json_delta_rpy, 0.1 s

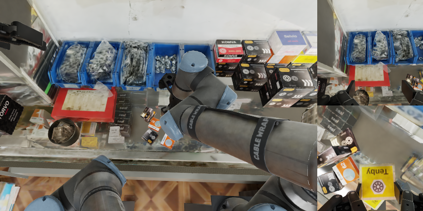R 381 -54 45, -11 14 -98, 57 -80 -18, 60. L 376 321 432, 48 -3 -87, -4 -100 1, 88. Camera 58 -10 734, 48 2 -88, 3 -100 -1

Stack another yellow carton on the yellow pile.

{"right": {"position": {"x": -0.1, "y": 0.0, "z": 5.9}, "grip": 0.23}}
